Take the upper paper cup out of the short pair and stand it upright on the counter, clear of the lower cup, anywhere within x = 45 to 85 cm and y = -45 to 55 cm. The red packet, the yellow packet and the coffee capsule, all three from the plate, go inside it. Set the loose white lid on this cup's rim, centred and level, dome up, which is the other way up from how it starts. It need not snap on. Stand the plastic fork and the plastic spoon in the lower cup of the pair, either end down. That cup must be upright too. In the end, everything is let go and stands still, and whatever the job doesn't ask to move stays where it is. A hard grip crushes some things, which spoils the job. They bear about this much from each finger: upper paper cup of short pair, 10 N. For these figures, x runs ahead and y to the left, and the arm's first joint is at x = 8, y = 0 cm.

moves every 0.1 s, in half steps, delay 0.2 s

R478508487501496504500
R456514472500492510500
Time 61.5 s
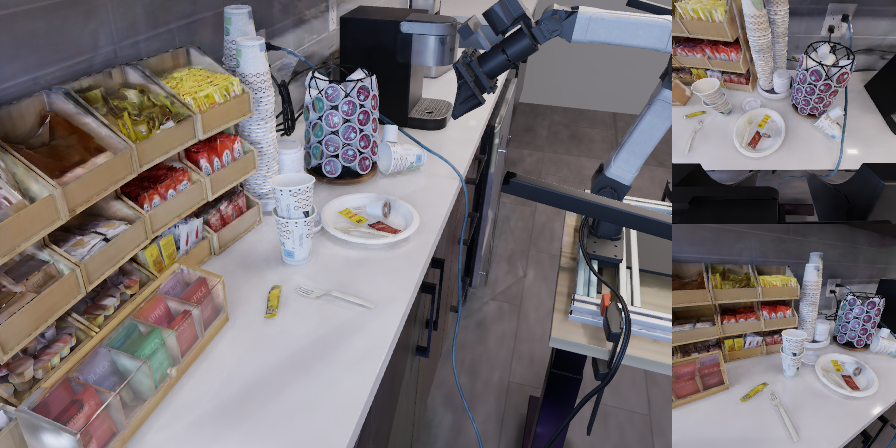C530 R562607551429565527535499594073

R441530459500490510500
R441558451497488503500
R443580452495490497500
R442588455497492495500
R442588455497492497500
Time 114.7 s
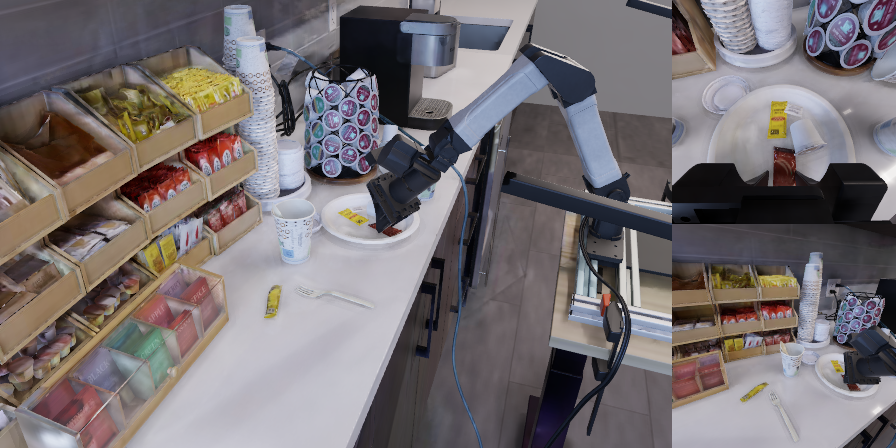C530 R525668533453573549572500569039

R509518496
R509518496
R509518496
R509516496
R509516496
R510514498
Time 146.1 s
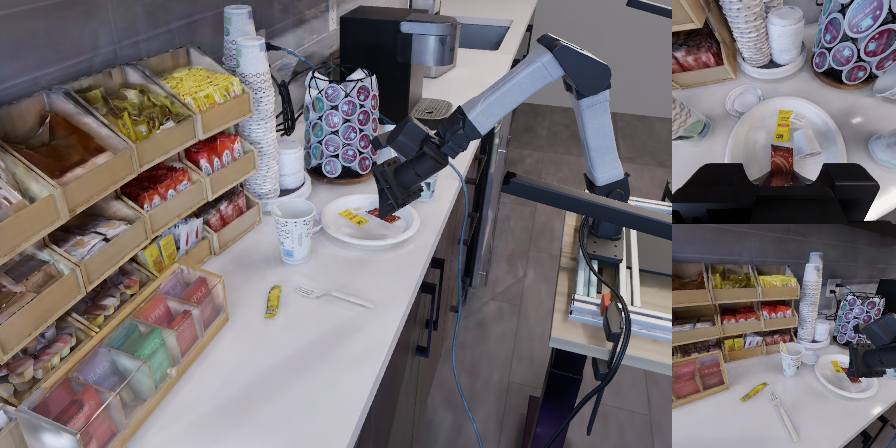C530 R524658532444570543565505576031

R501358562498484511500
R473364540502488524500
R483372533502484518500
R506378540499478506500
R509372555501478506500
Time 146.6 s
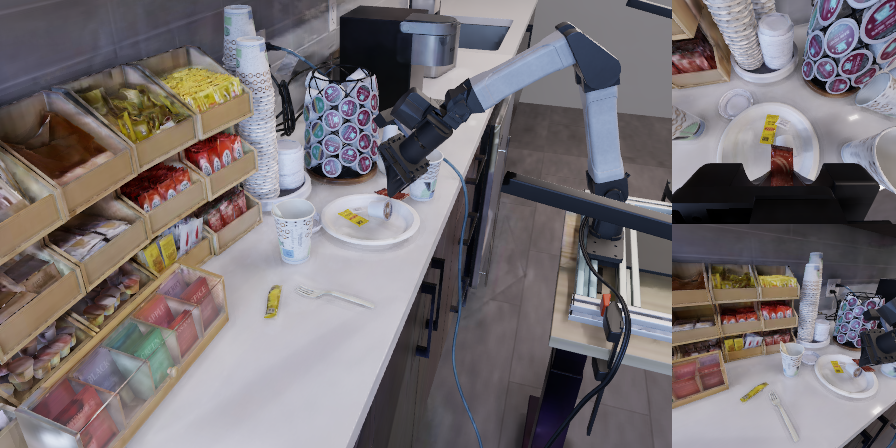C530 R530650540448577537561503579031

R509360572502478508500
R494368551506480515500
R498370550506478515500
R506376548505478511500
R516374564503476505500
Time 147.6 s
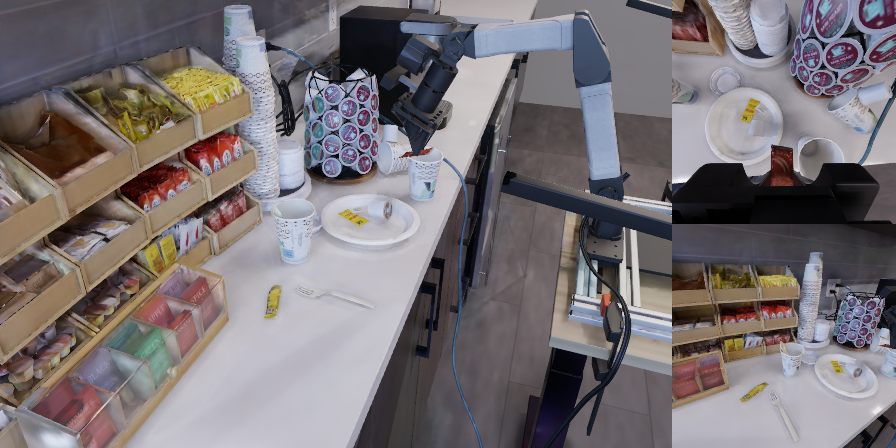C530 R545632559464592517541499591031

R520432571505472495500
R514448567504474493500
R508462558505478495500
R498474542506484501500
R491476529508490506500
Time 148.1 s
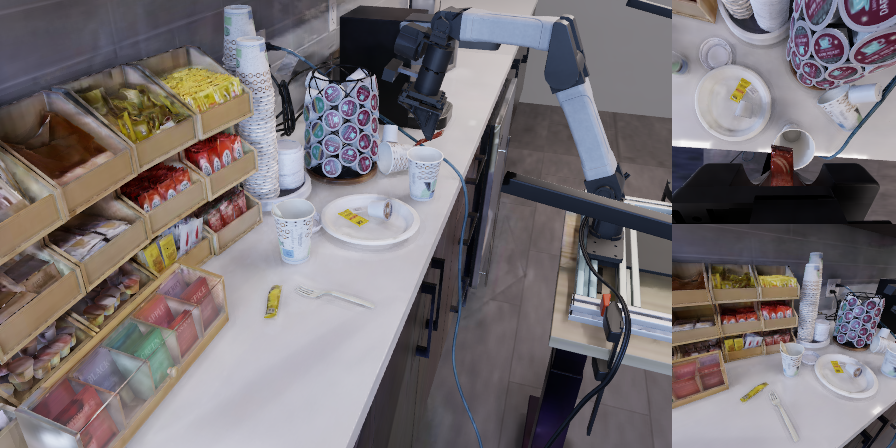C530 R552629569479598506527500596031

R491474521508494508500
R493470520508496508500
R493468520508498508500
R493468520509500510500
R493468520509500510500
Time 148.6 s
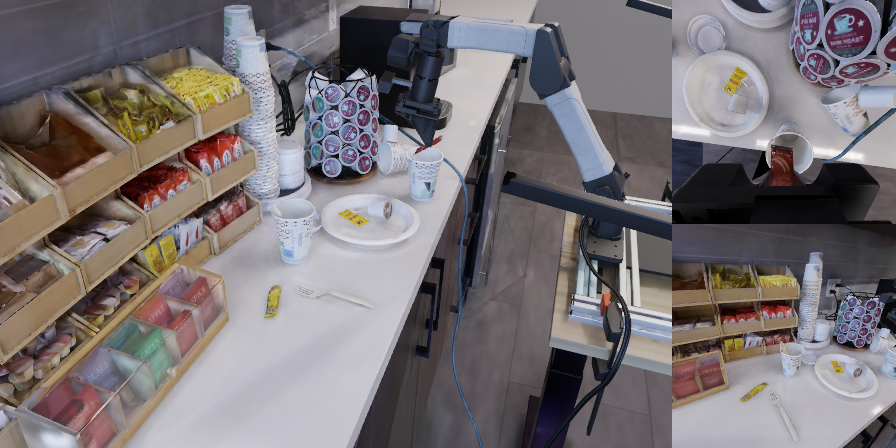C530 R552634572485599501521502598031

R493470520509500510500
R493470520508500508500
R493466520509500510500
R493460520511500512500
R493452520512500514500
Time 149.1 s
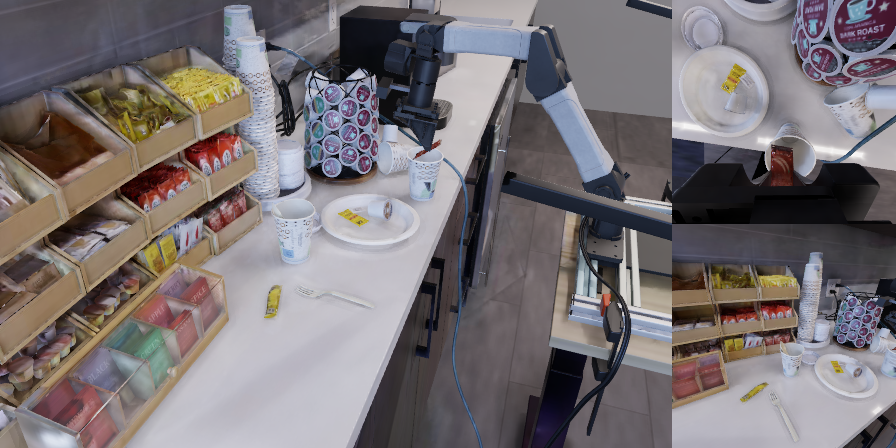C530 R552636572487599500521503598031

R493452520512500514500
R493452520512500514500
R496456517511502512500
R499464513508502508500
R502468508508502506500
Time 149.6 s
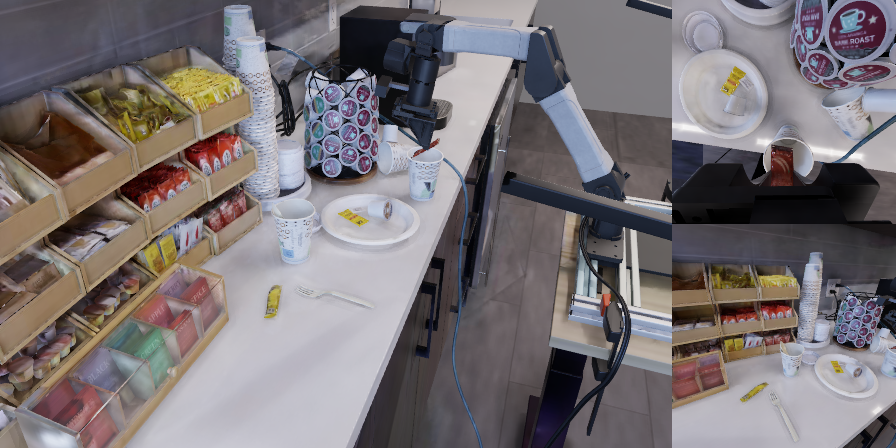C530 R551635573485599501520502598031

R501472506506500507500
R502478501505500505500
R502488501
hold
R500506502
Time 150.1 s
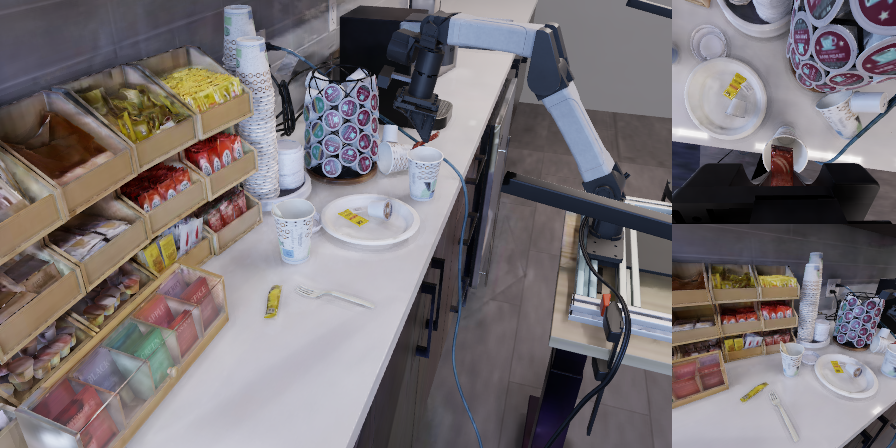C530 R551631574481598503521501598031

R500508500
R500508500
R500508500
R500508500
R500508498
R501508498
R501508498
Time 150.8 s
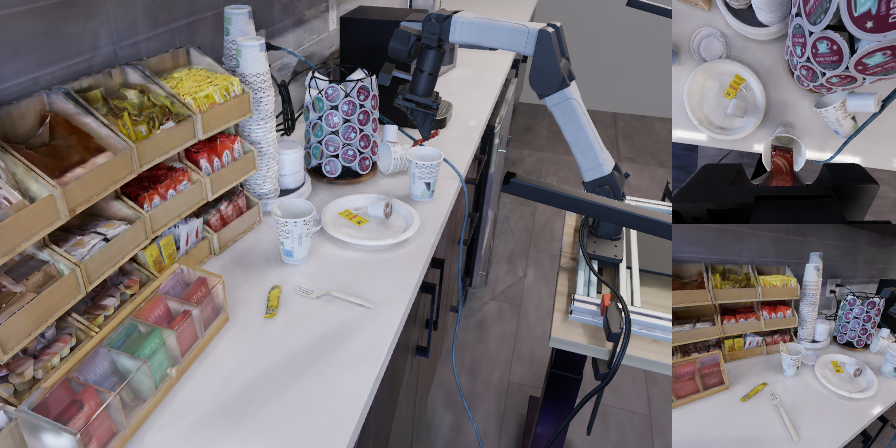C530 R551630574481598505521499598031

R503506497
R501504498
R501504498
R503514497496500493500
R503524495497500488500
R505544497495498479500
R505562497493498471500
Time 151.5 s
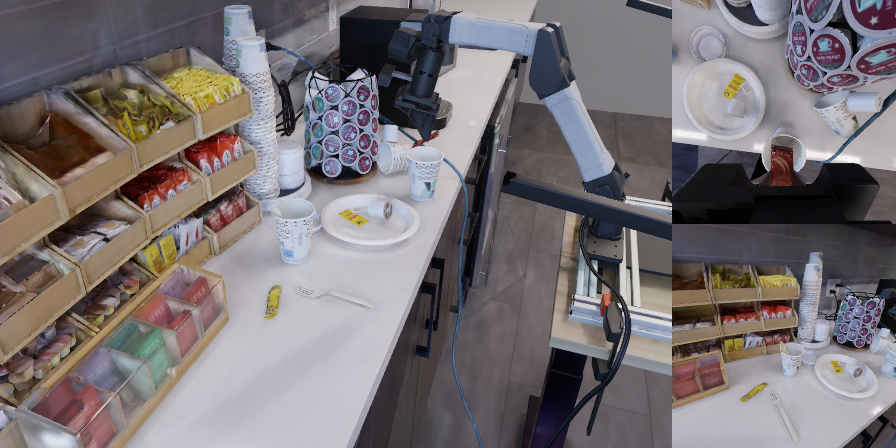C530 R551631574481598504521500598031

R502574501493500471500
R499566502496500476500
R494542501498498484500
R491530498500498490500
R487528497
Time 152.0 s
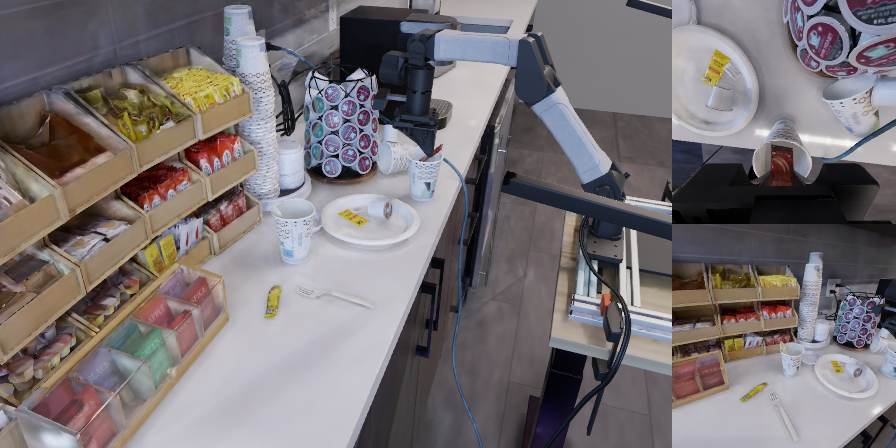C530 R555641575498600500521501598031

R487530497
R490530494
R496534491498500492500
R496536491498500492500
R494540491499498494500
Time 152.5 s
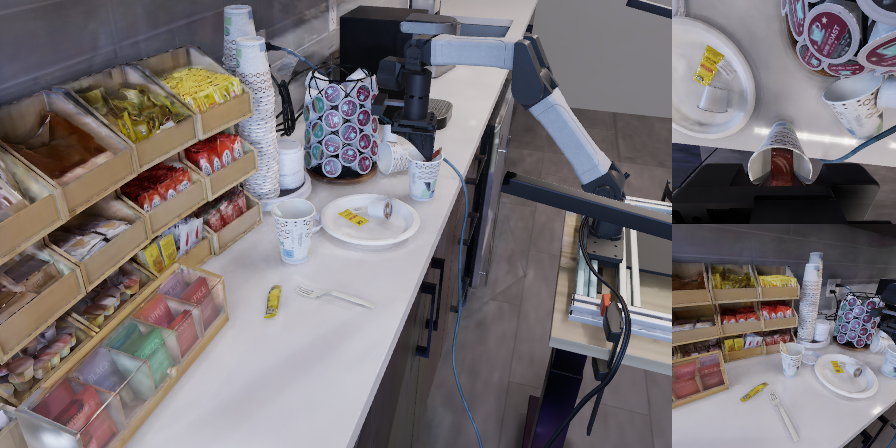C530 R554644575499600501521499598031

R496542491497498495500
R497534488497500495514
R496522491497500495510
R496518491
R494516491
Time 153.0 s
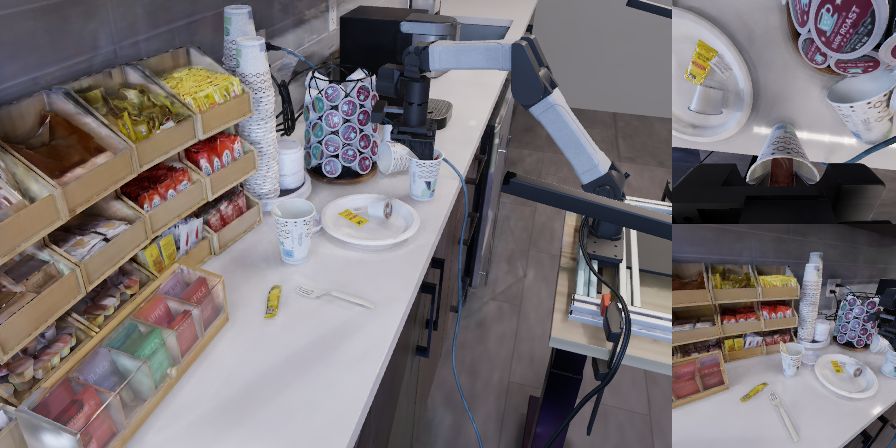C530 R554647575500600501521499598041

R494516491
R494516491
R494516493
R495510495
R496502499
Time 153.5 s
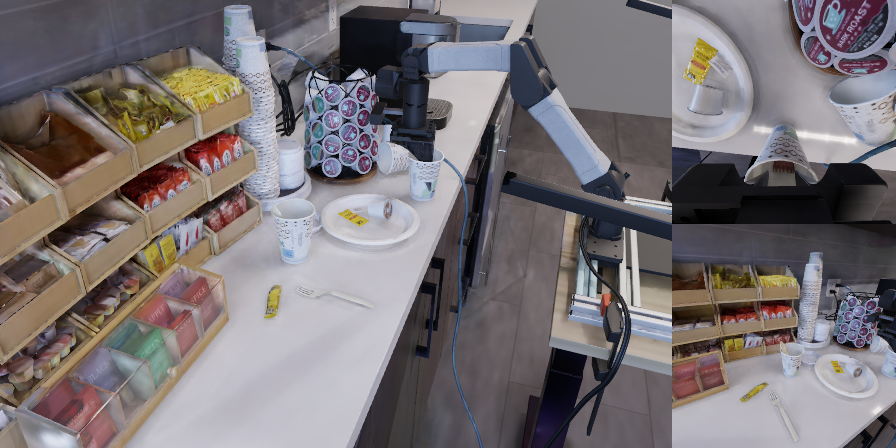C530 R554649575501600500520499598039

R494494501
R495494503
R496494501
hold
hold
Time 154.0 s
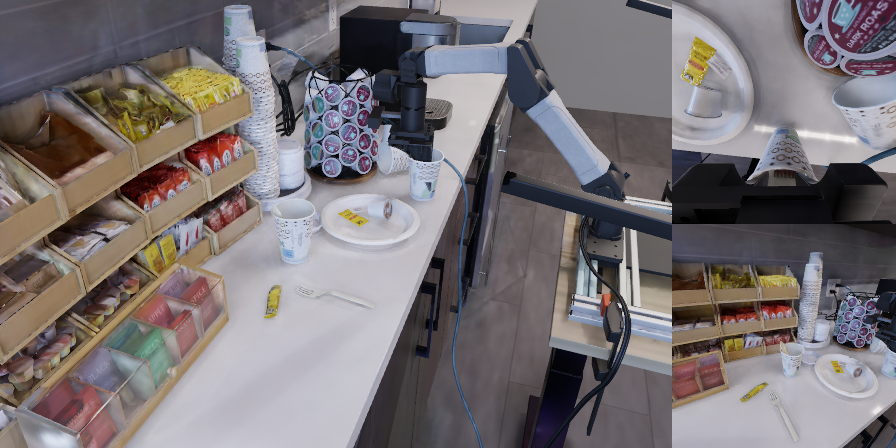C530 R553650574502600500521500598039

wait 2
R500474500504500507500
R500450500507500513500
R502408500512500522500
R504366499518500533500
R504340491520502538500
R506336484520506538500
R505350470516512533500
R503360462511516530500
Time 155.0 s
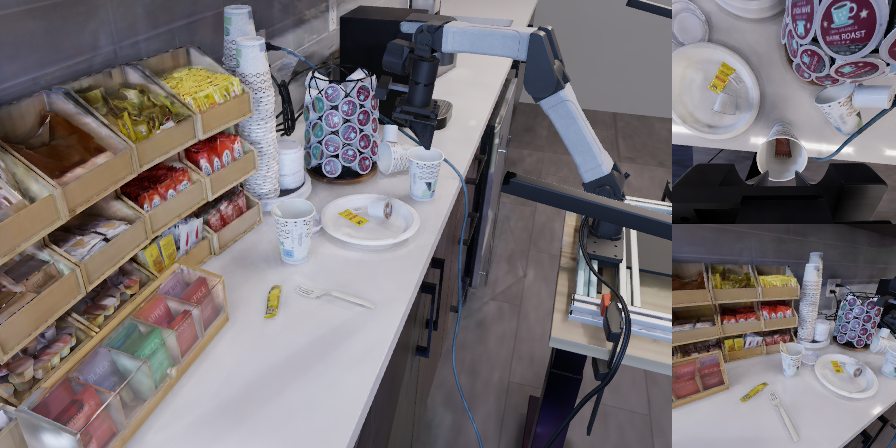C530 R553633574487599508522495597039

R493376456512522532500
R485386454515526537500
R468430452516530539500
R452466454517532543500
R460516456510532531500
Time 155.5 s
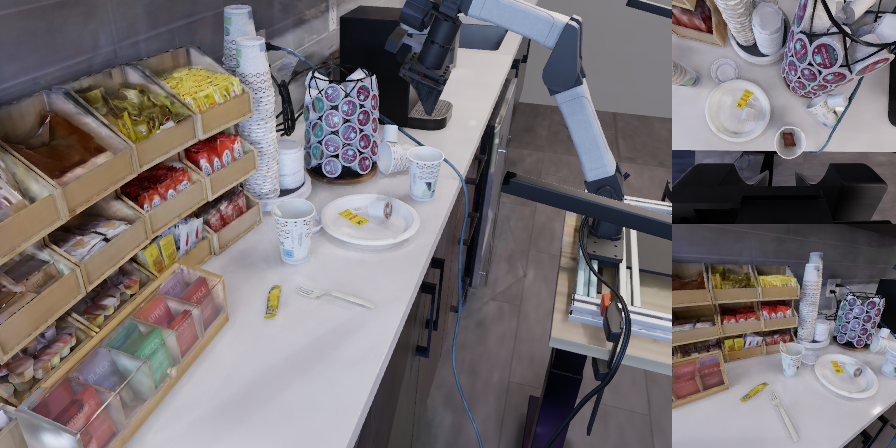C530 R549610566468593519532492594039

R471552464504530517500
R473564476503528514500
R476564479503526514505
R479556480506524515505
R479548480506522517500
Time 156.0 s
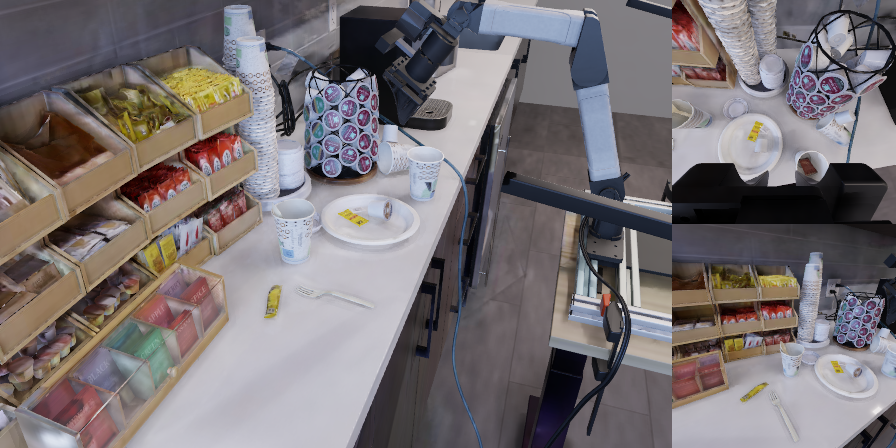C530 R535616558452582531547494588040

R477548481506520517500
R477552483506520517500
R478556485506520515500
R480564484505520513500
R476574485507520511500
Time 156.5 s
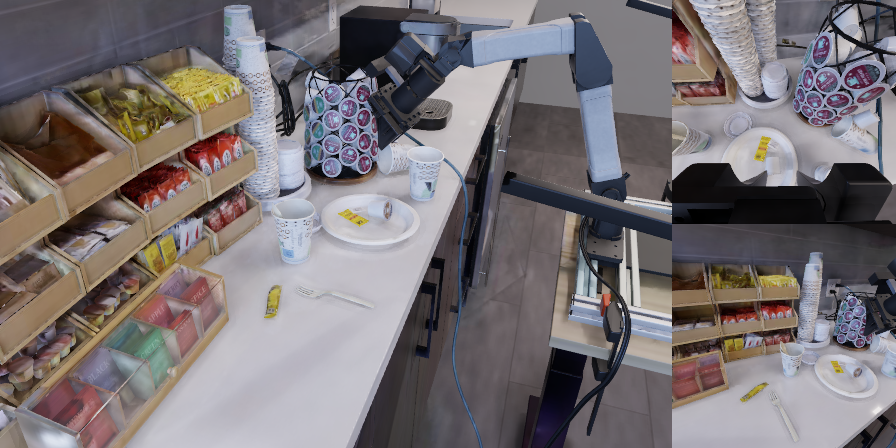C530 R524628553445573540556497583043

R476588485506520507500
R478604485505520503500
R480608486505520503500
R483598490505518503500
R497574497504514501500
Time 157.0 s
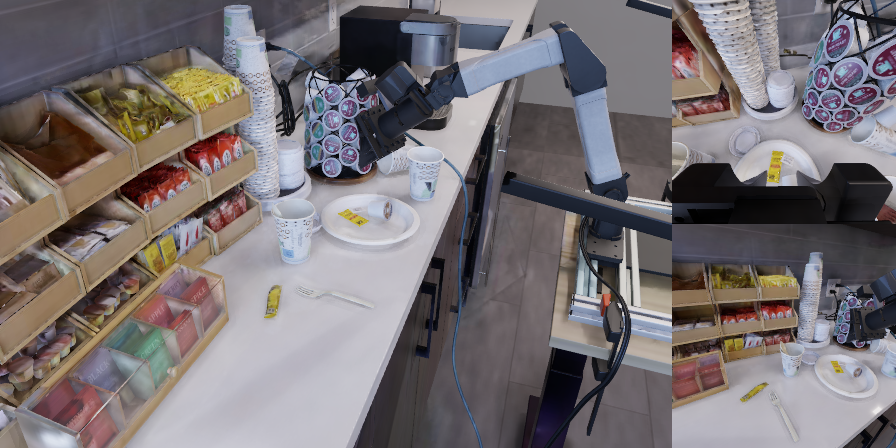C530 R513638548439563548564503577043

R502564500504514499500
R500558500504512501500
R500558498504510501500
R505560495501508498500
R510558498501508496500
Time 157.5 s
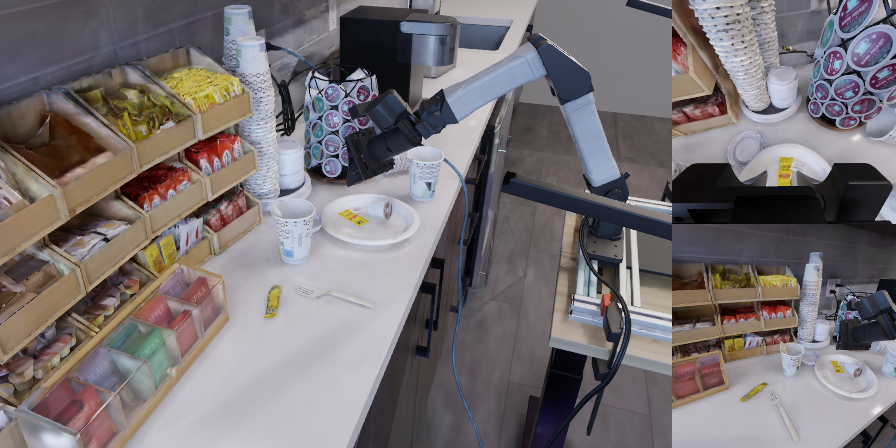C530 R507647546438557554569506572043

R510552500501508496500
R510548500503506495500
R510544500503506495500
R508544500503506497500
R508540500501506498500
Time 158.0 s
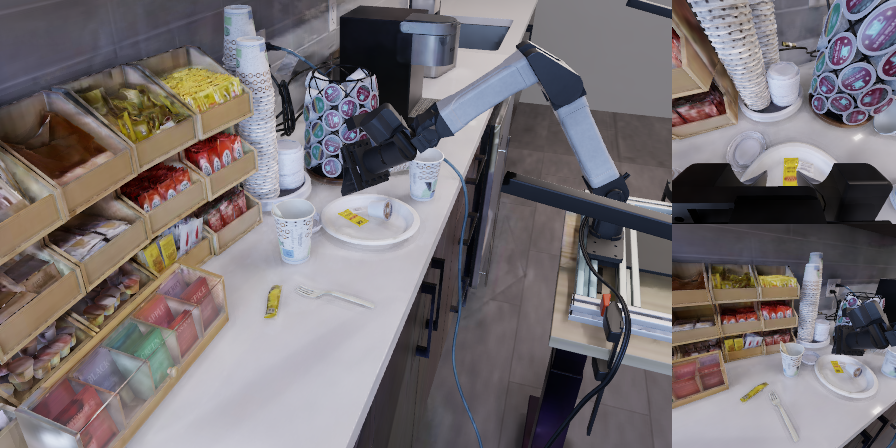C530 R505652545439555557571507570043

R513536503501504496500
R515532503501502494500
R515526504501502494500
R515528504501502494500
R515526504501502494500
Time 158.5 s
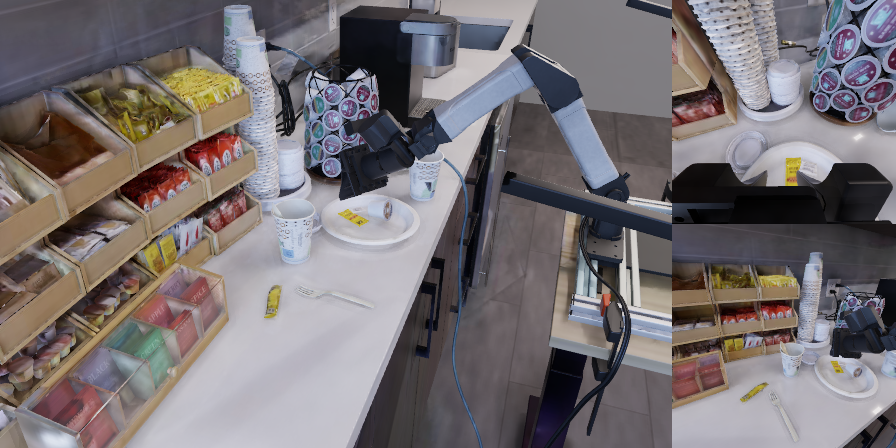C530 R504654544439554558572507569043

R515526504501502494500
R515526503
R513522503
R507514502
R502504501
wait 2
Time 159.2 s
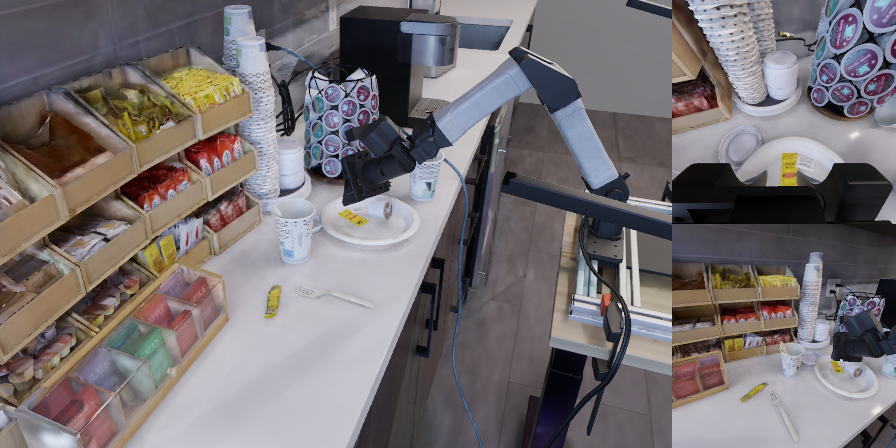C530 R506658544441556558573505569043

hold
R502506501
R505514503501502498500
R507526504501504494500
R510536506500506492500
R509538504500504490500
R509534504500504492500
